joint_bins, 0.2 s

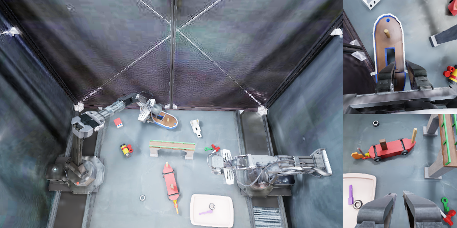R joints -1 -42 47 0 50 0, 0 -203 203, 0 57 -82, 100 0 0, 9. L joints 54 28 -1 -33 62 91, 327 103 55, -23 -44 -87, -92 39 4, 28. Camera -222 6 1251, 44 0 -90, 2 -100 1

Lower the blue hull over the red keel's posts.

128 128 128 128 128 128 36 128 127 128 128 127 128 0
